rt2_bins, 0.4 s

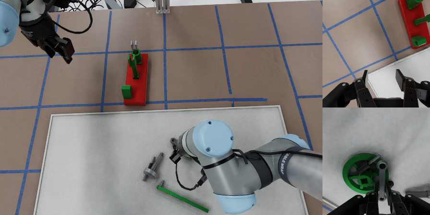R 369 -48 37, 19 17 -97, -71 70 -2, 18. L 599 304 237, 0 0 -100, -42 -91 0, 57. Camera 176 -4 792, 41 2 -91, -2 -100 -4

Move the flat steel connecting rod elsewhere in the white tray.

0 128 128 128 128 128 128 255 128 128 128 128 128 128 90
